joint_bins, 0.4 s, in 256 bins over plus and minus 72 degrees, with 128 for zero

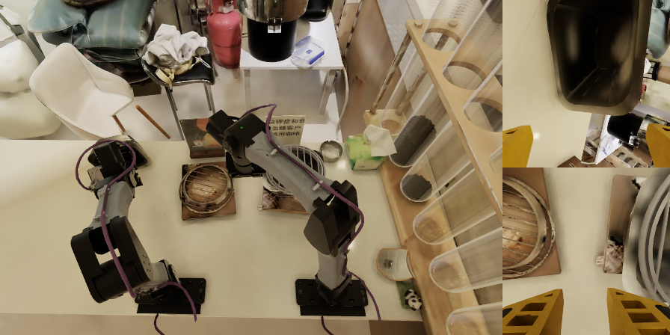R joints 44 107 107 -83 10 41, 287 7 197, 23 -3 -97, 4 -100 4, 28. L joints 25 79 47 -9 0 -86, 353 394 131, 67 32 -67, 63 21 74, 78. Camera -126 -25 905, 52 3 -86, 1 -100 -2

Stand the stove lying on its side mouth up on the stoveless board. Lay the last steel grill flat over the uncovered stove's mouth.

138 140 119 148 134 137 76 129 139 125 148 127 127 210
